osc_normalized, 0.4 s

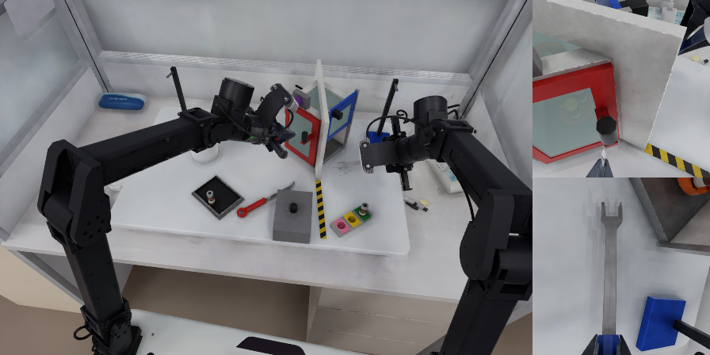R 490 -200 76, 46 35 -82, 79 26 55, 12. L 451 24 159, 51 -68 -52, -79 -61 1, 0. Camera -110 -37 710, 61 13 -78, 18 -98 -2

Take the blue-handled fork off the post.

[-0.103, 0.017, -0.076, 0.269, 0.236, -0.286, 1.00, 0.000, 0.000, 0.000, 0.000, 0.000, 0.000, 1.00]
